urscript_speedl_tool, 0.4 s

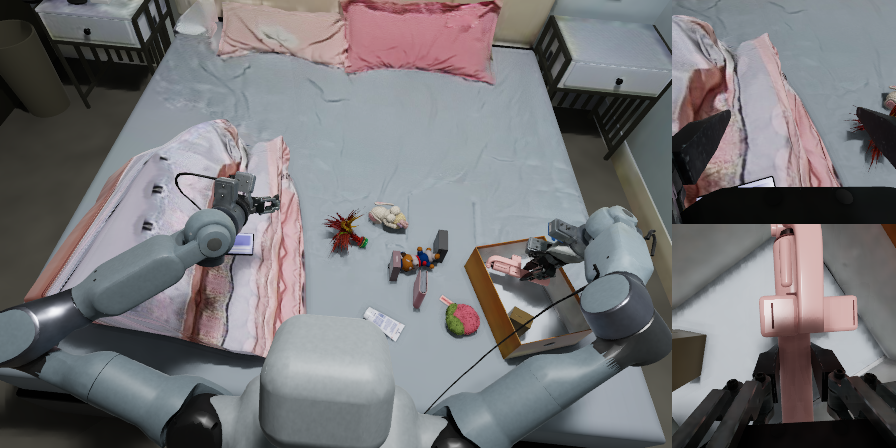R 559 1043 544, -26 96 10, 34 0 94, 27. L -179 829 664, 15 57 81, 98 1 -19, 101. Camera 1115, 2 83 56, 100 -2 0

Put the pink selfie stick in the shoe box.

speedl(in_tool([-0.018, -0.001, 0.064, 0.00, -0.01, -0.02]), a=5) # right
rq_move(255) # right
speedl(in_tool([0.000, 0.000, 0.000, 0.00, 0.00, 0.00]), a=5) # left
rq_move(0) # left
